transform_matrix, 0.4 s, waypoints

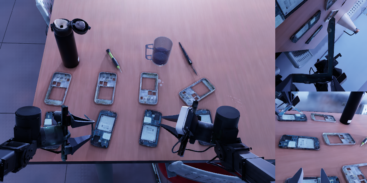R 324 -156 133, 45 86 -24, 89 -41 20, 19. L 321 71 114, 24 -91 -33, 63 -11 77, 46. Camera 1 4 868, 51 -10 -86, -10 -99 6
right matrix: -0.068 0.891 0.449 0.324 0.305 -0.410 0.860 -0.156 0.950 0.195 -0.244 0.133; gripper: 0.019
left matrix: 0.741 0.627 0.241 0.321 0.393 -0.113 -0.913 0.071 -0.545 0.771 -0.330 0.114; gripper: 0.046

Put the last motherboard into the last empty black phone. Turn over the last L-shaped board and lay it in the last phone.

right matrix: 0.350 0.733 0.584 0.296 0.364 -0.680 0.636 -0.219 0.863 -0.010 -0.505 0.131
left matrix: 0.833 0.476 0.282 0.316 0.516 -0.482 -0.709 0.115 -0.201 0.736 -0.647 0.091; gripper: 0.041
